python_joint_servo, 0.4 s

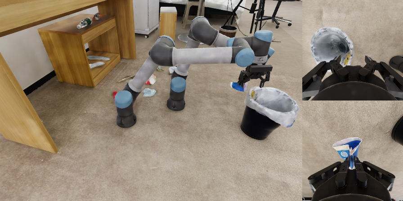R joints 57 -76 96 -90 -89 1, -147 -690 182, 20 28 -94, -82 57 -1, 13. L joints -309 -57 49 -91 -92 88, -378 -455 352, -13 -10 -99, 59 79 -16, 85. Camera -853 399 885, 71 -32 -63, -41 -91 0
right.servo_j([0.991, -1.330, 1.674, -1.568, -1.559, 0.022])
right.gripper.move(0.013)
left.servo_j([-5.389, -0.998, 0.861, -1.596, -1.612, 1.541])
left.gripper.move(0.085)

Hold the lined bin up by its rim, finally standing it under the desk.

right.gripper.move(0.000)
left.servo_j([-5.419, -0.958, 0.846, -1.590, -1.570, 1.569])
